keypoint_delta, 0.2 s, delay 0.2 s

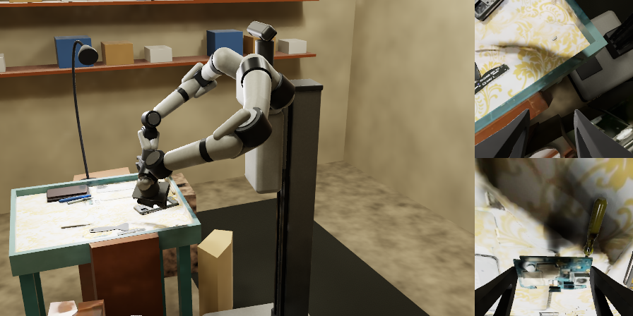R -360 758 1807, -15 98 -9, 46 -1 -89, 63. L -247 672 1409, 14 83 55, 97 0 -26, 40. Base. Camera 812, 0 34 94, 100 0 0

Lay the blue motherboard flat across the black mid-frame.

R509499456504500486499501512 L500500500505500499496500501 B500500500
